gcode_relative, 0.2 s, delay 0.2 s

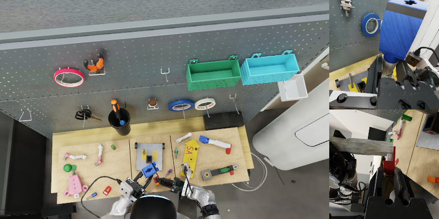R 178 16 154, 23 97 -12, 18 -16 -97, 17. L 200 50 245, 83 -55 0, -55 -83 0, 24. Camera 75 -10 1257, 36 2 -93, 8 -100 1

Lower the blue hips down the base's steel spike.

T1 G91 G1 X5.3 Y3.0 Z-0.1 A-0.2 B0.0 C0.1 S0.0
T2 G91 G1 X0.0 Y0.0 Z0.0 A0.0 B0.0 C0.0 S0.0
